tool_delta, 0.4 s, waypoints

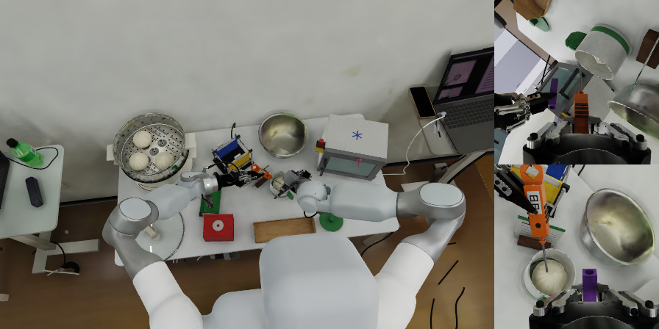R 167 1236 546, -5 79 61, 62 -46 64, 19. L 26 1234 555, 92 25 30, -39 55 74, 21. Camera 1409, -2 90 43, 100 2 0

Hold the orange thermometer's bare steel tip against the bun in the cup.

R500500500500500500481 L407446503471499458479
